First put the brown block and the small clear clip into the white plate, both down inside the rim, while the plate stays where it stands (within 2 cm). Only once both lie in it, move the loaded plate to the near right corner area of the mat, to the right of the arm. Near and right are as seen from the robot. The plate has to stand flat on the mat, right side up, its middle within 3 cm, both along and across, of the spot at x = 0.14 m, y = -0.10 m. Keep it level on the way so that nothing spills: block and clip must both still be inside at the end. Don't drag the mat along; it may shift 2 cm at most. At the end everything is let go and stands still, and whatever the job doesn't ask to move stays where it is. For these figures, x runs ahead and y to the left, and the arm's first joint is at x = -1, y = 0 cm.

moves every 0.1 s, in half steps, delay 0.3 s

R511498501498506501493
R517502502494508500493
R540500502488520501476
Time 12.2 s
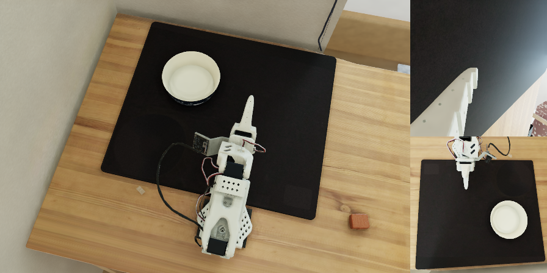C567 R520696342520561576513421560114

R556502500481530505480
R574500491475542509465
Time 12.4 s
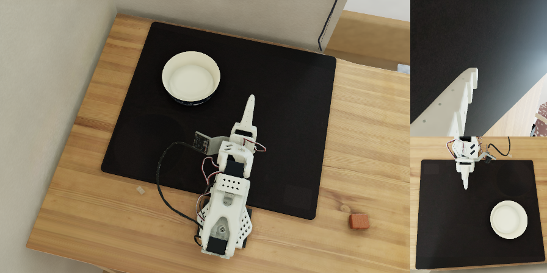C567 R521696342521563575515422561110

R590500482472548512476
R600500465469554517470
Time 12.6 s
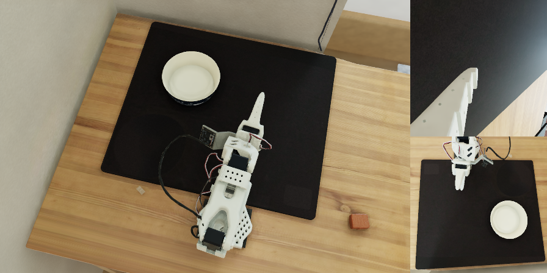C567 R526696342528568568523426564096

R604502449469558525481
R603502429472560528486
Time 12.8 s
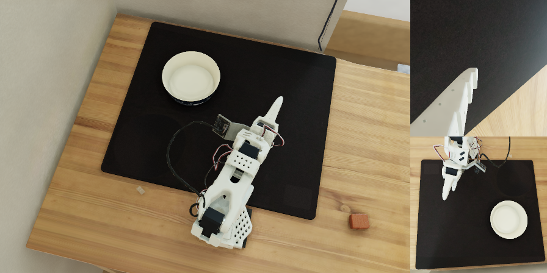C567 R535696340535576555538435566076

R601500415477560531494
R588500404482558534500
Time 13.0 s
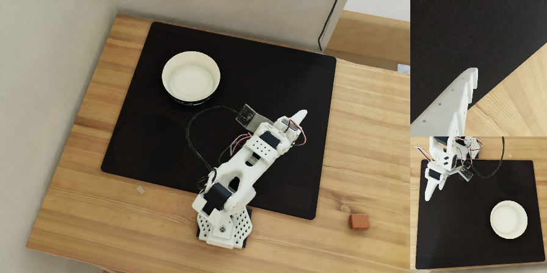C567 R546696336539584537557446562058

R576500397488556532500
R558504400491548529500
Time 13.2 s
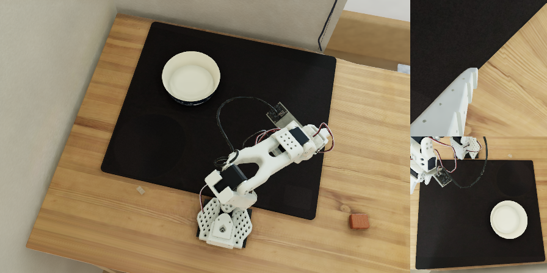C567 R557697327535592519576460551050

R545506405497542526500
R529516424499532521500
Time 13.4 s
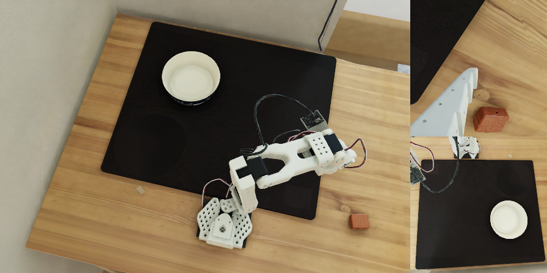C567 R566697316525597506591475533049

R519526439500524515500
R509526464501512510500
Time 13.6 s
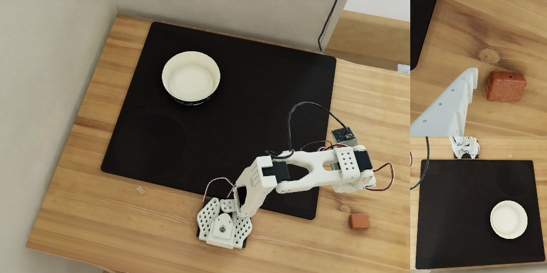C567 R571697306514599500598486516049

R504522484
R501514496
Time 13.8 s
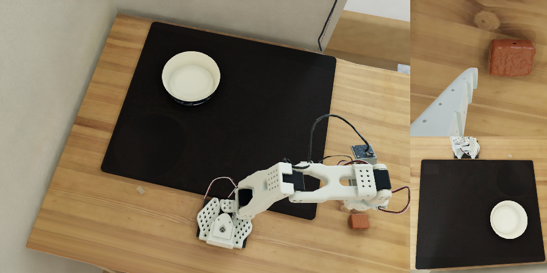C567 R574699298507600499600493504049

R501506498
R500506500
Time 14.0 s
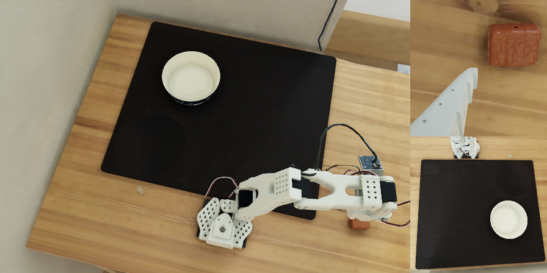C567 R575701295504600499600496500049

R498506501
R498506501
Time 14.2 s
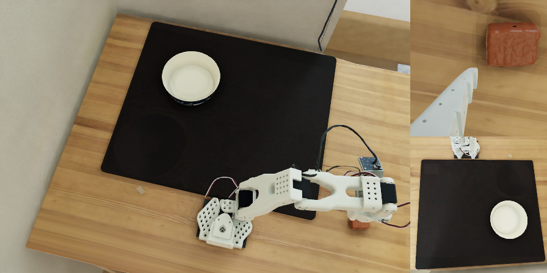C567 R575702294504600499600496500049

R500506500
R500504500
hold
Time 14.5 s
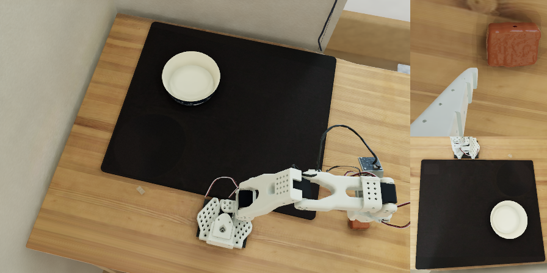C567 R575702294504600499600496500049

hold
hold
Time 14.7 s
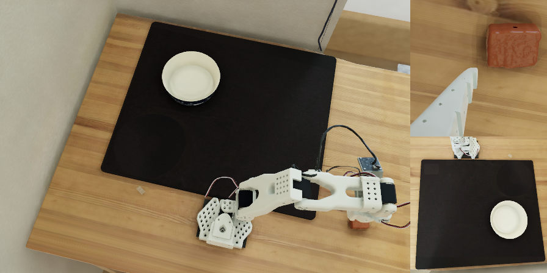C567 R575702294504600499600496501049

R501512502
R501520504
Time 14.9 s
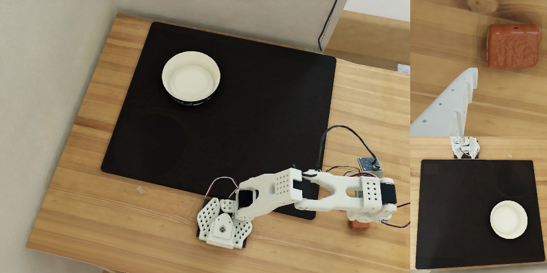C567 R575702294504600499600496501049

R501528504501496502500
R501530504
R499526504
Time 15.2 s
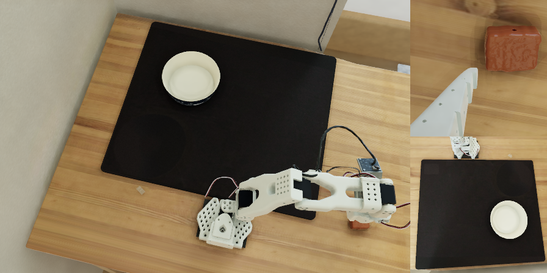C567 R575704294504600499600496501049

R501518502
R501512502
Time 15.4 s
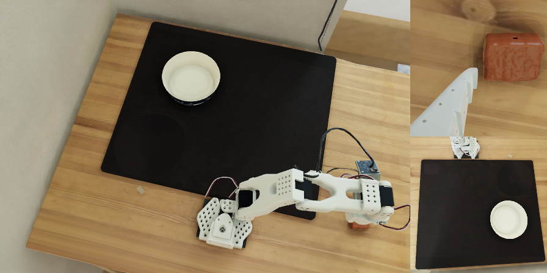C567 R575707294504600499600496501049

R501506504
R499504504500498500473
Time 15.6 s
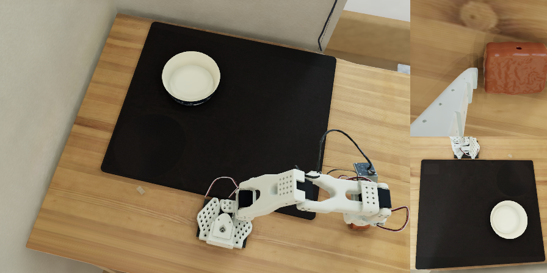C567 R575709294504600499600496502049

R501500502500498500473
R501498502500498500483
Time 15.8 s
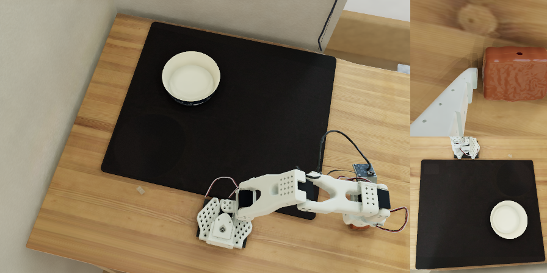C567 R575710294504600499600496502049

R501498504499500498494
R501500504500500500494
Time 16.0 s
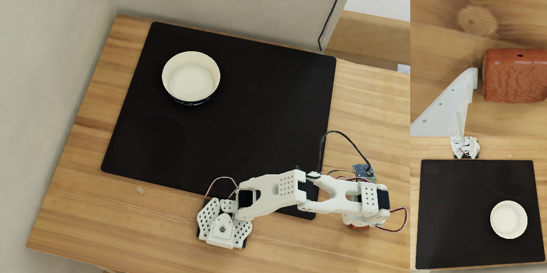C567 R575711294503600499600497502034

R500498500500500500493
R502482499499500498504
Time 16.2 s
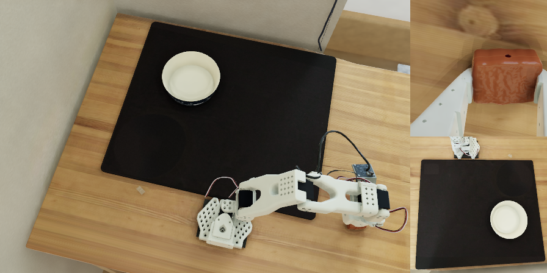C567 R575711294503600499600497502029

R502468501
R504458499499500496490
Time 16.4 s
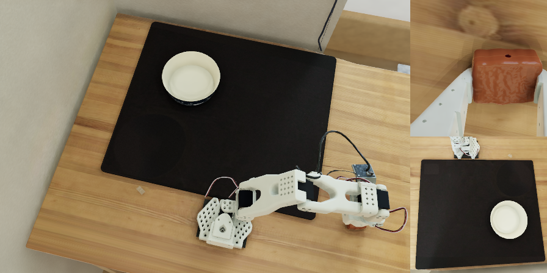C567 R575711294503600499600497502029

R503454497
R502474499499500498504
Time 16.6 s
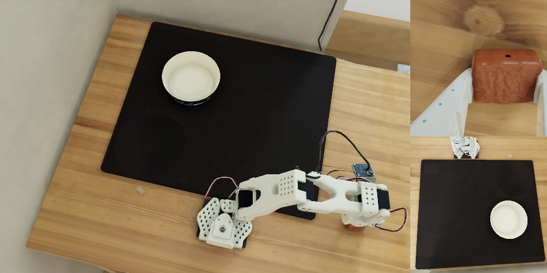C567 R575710294502600499600498502029

R504490501
hold
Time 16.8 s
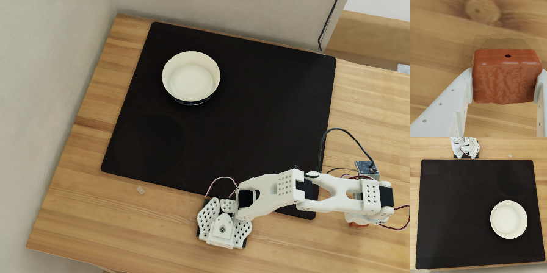C567 R575705294502600499600498502029

hold
hold
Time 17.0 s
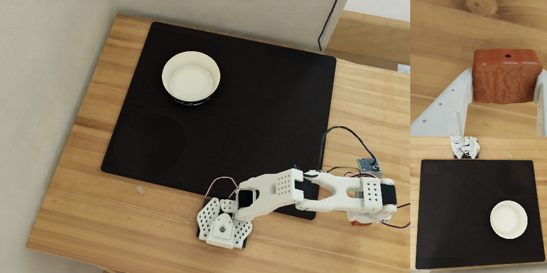C567 R575703294504600499600496502029

hold
R503486510500496492500
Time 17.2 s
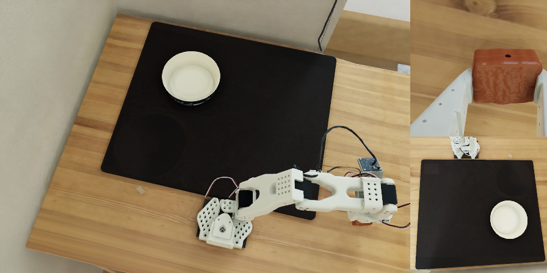C567 R575703294504600499600496502029

R505476519499492488500
R505468540500484485500
R503464557500476485500
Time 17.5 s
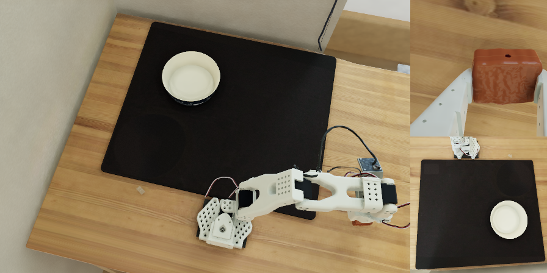C567 R575702294505600499600495502029

R500478577500468485500
R497496590500462485500
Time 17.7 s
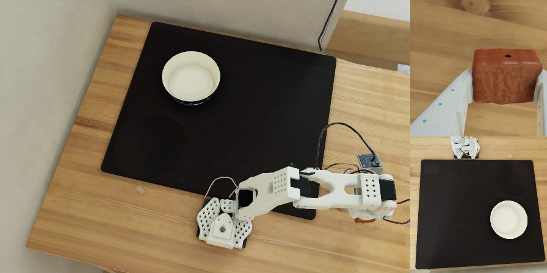C567 R576699297510600499599491505029

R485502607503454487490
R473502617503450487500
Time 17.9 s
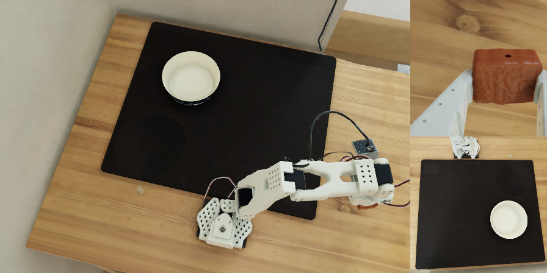C567 R576696303516599500598485515029

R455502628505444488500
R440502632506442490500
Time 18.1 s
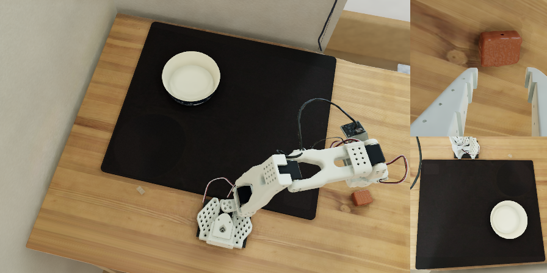C567 R576695314521598503593479530024

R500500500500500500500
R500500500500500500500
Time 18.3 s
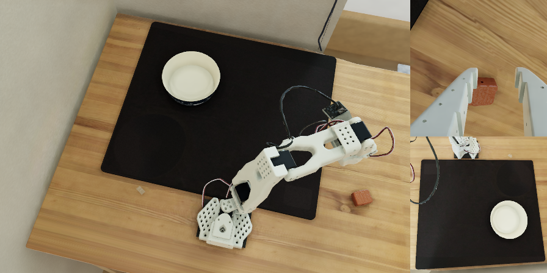C567 R572695327524597509584474547020

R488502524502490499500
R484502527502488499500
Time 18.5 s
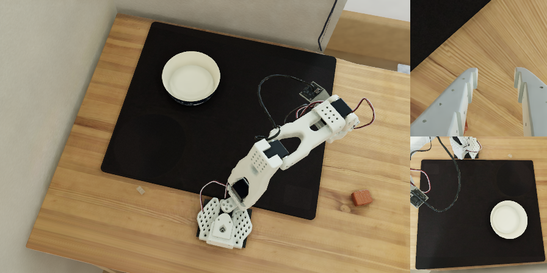C567 R568695337525596514575472559020

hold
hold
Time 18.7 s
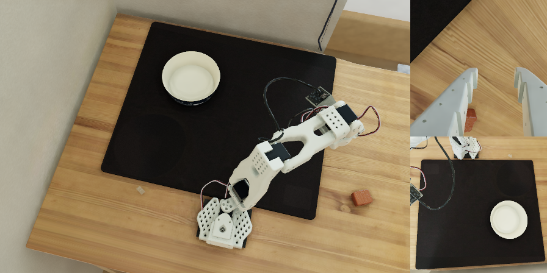C567 R568695336525596514576472559020

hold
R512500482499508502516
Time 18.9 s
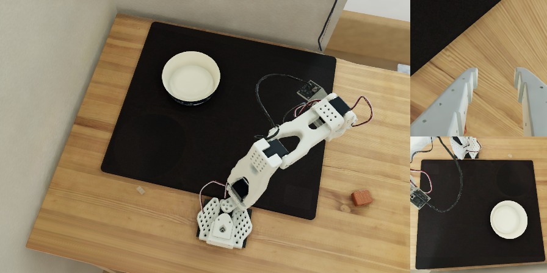C567 R567695339525596515573472562020

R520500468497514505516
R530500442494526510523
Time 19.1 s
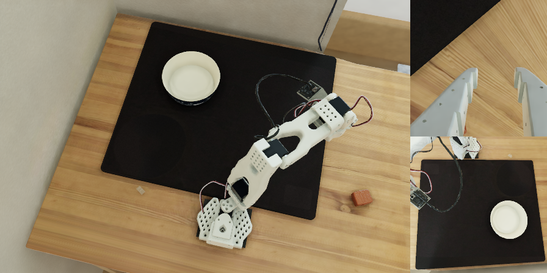C567 R567695339525596515573472562020

R533502423493534514515
R533508408494538516509
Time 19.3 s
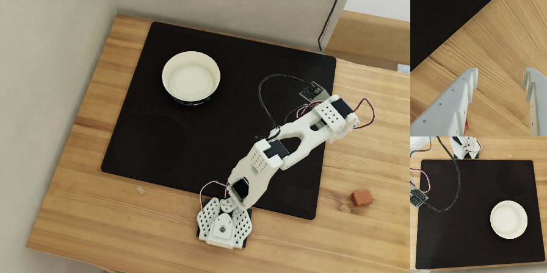C567 R568695336525596514576472559029

R530516403494540516500
R520524414495534514500
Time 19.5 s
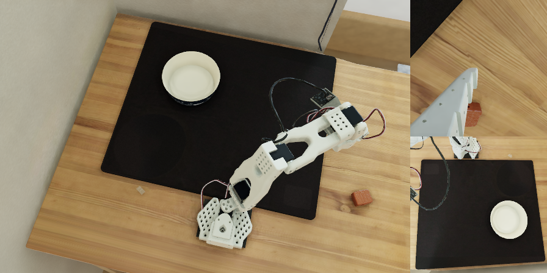C567 R572695329522597509583477551042

R513528426499528511500
R505528457498516509500
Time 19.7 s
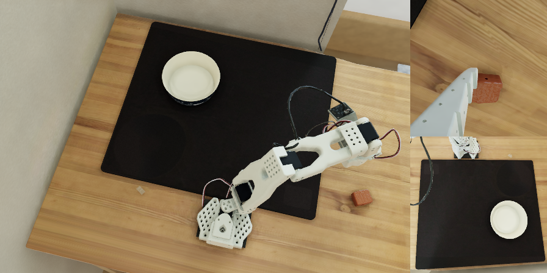C567 R575696319517599504591483538047

R501522481499506504500
R500510494
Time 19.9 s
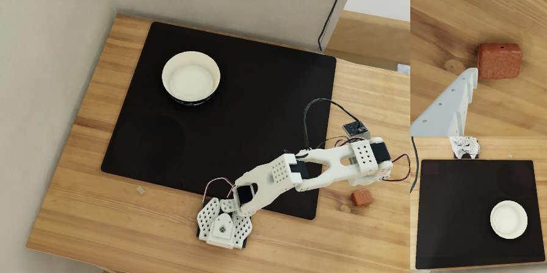C567 R577699310512599501596488526047

R499506496
hold
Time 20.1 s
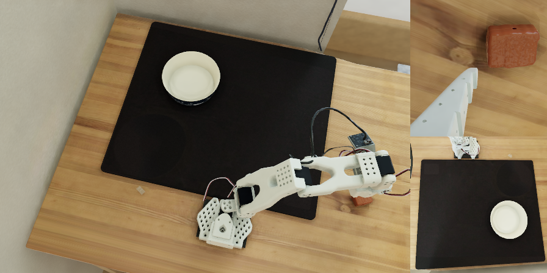C567 R578701307510600500597490522047

hold
hold
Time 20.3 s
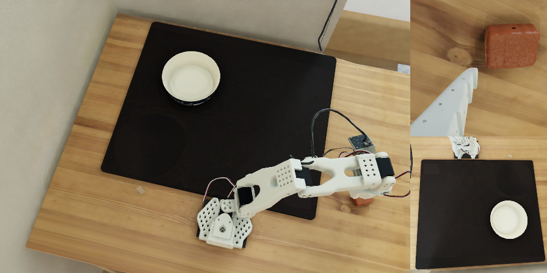C567 R578702306510600500597491521047

R500510500
R502520499501498502500
R499530498
R499532498501498502500
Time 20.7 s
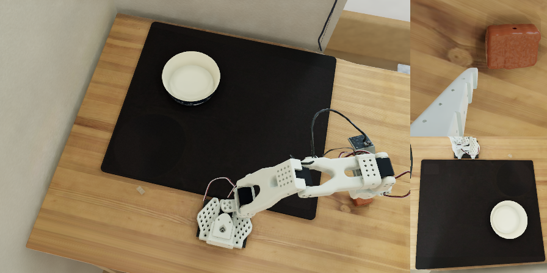C567 R578702306510599500597490521047

R499528498
R499522498
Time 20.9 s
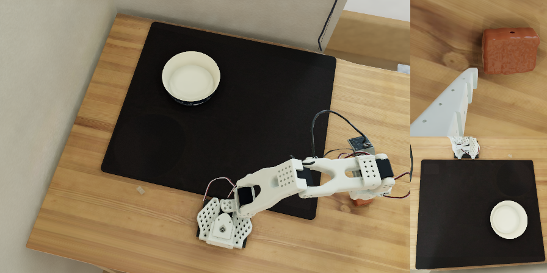C567 R579705306510599500597490522047

R499512498
R498508499
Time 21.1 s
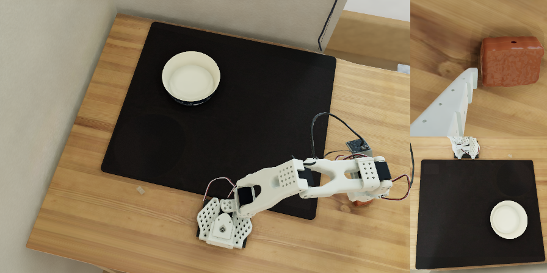C567 R579708306510600500597490523047

R499504498500500500475
R498502499500500500475
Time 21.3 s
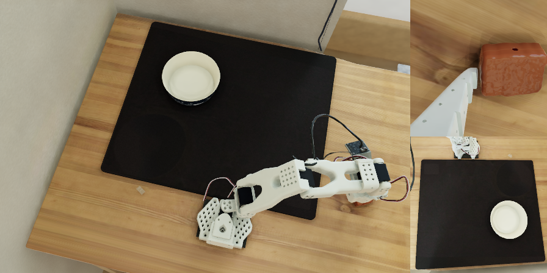C567 R579709306510600500597491523047

R499502498500500500483
R498502499501500502493
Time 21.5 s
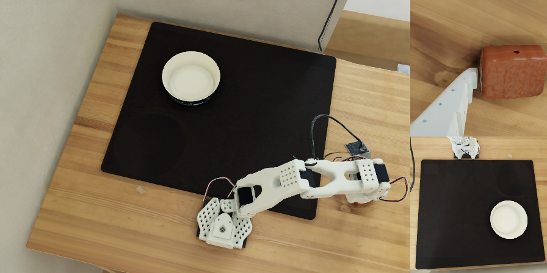C567 R579710306510600500597491523043

R499500498501500502493
R500502500501500502493
